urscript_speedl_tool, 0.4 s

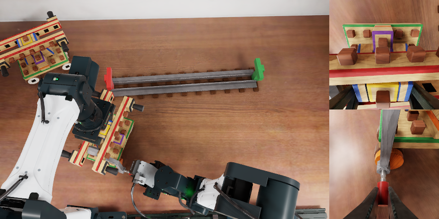R -95 856 109, -81 52 28, 32 0 95, 14. L -172 714 212, 12 99 -4, 31 0 95, 64. Camera 898, -1 94 35, 100 1 0

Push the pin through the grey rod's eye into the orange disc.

speedl(in_tool([-0.002, 0.002, 0.002, 0.00, 0.00, 0.00]), a=5) # right
rq_move(255) # right
speedl(in_tool([0.000, 0.000, 0.000, 0.00, 0.00, 0.00]), a=5) # left
rq_move(193) # left
